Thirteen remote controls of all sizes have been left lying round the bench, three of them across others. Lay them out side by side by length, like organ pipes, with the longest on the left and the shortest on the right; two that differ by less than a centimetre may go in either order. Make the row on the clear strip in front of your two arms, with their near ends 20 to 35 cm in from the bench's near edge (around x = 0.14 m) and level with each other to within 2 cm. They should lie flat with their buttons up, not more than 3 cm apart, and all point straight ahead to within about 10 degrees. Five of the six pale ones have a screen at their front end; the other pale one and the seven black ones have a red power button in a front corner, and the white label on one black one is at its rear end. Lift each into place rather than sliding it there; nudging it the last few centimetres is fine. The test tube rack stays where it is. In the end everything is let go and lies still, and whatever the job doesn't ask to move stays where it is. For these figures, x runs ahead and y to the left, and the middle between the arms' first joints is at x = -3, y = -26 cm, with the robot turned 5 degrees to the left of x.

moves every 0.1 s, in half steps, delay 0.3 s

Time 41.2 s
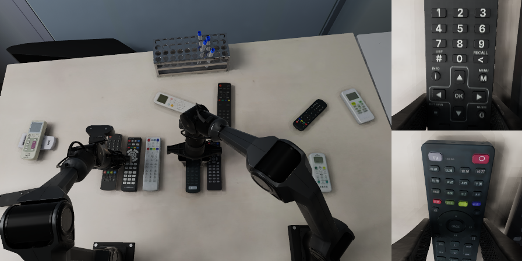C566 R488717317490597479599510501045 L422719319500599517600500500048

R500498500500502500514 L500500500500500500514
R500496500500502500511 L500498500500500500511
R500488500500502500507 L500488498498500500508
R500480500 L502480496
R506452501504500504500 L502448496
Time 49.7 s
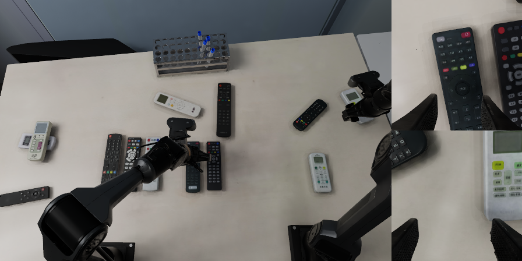C566 R618703353496598517597500526069 L490706319519596521597485482035

L661490483502484500500
L661488483502482500500
L655490484502478502500
L649494485502478502500
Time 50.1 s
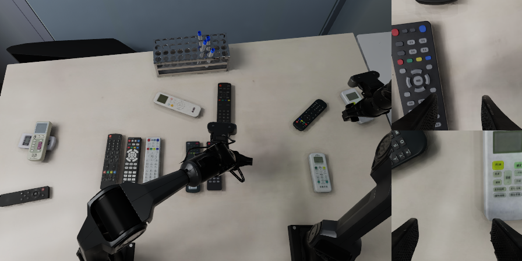C566 R618703353496598517597500526069 L519707316519596522598484485035

L610510489504480500500
L575526493504484498500
L536538502504488500500
L513542510502492504500
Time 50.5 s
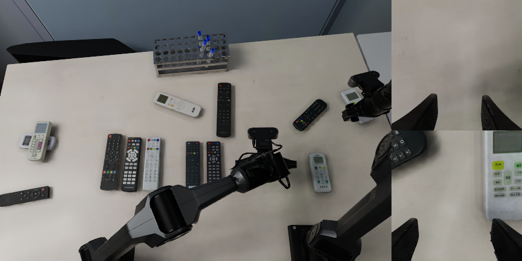C566 R618703353496598517597500526069 L546708312517596523598484494035

L499530512502494504500
L499520512
L499504512
L499494512504496498500
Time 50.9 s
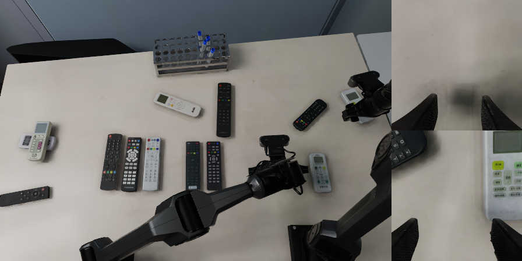C566 R618703353496598517597500526069 L554716311515596523599485499035

L499492512506498499500
L499492512506498499500
L499490512
L501488512
